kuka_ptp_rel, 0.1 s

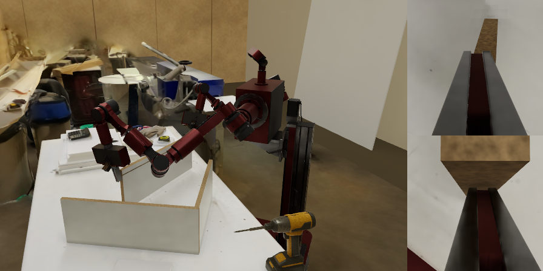R joints 152 -139 -98 -67 2 118 -34, 346 198 180, 6 43 -90, 99 -16 -1, 0. L joints -135 -40 95 -84 -58 136 -86, 431 737 182, -16 -11 -98, 98 -15 -14, 0. Torso joints 564. Base. Head 28 45. Camera -438 1829 865, 38 -86 -34, -92 -40 0

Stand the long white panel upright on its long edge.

R: PTP_REL {A1 -0.75, A2 -0.20, A3 -1.24, A4 -0.64, A5 -0.42, A6 -0.72, A7 0.02}
L: PTP_REL {A1 0.66, A2 0.46, A3 -0.62, A4 -0.23, A5 -0.09, A6 0.00, A7 0.28}
